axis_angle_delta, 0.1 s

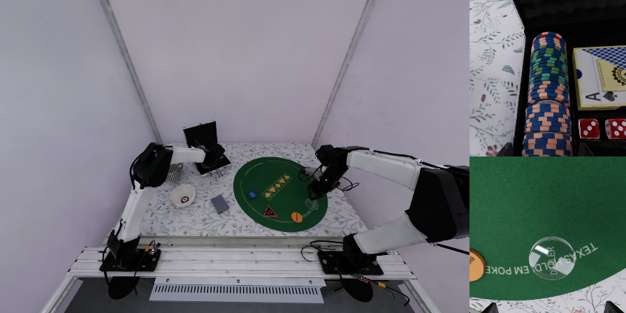R 239 -360 91, 6 4 -100, 51 -86 -1, 79. L 488 224 45, 61 48 -63, 52 -85 -14, 48. Camera -162 2 651, 77 2 -64, 1 -100 -1

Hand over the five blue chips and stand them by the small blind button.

right position: 0.0 0.0 0.0; rotation: -0.23 0.97 0.07 0.1; gripper: 8.0
left position: 0.3 0.1 -0.4; rotation: -0.76 0.52 -0.39 1.3; gripper: 4.8
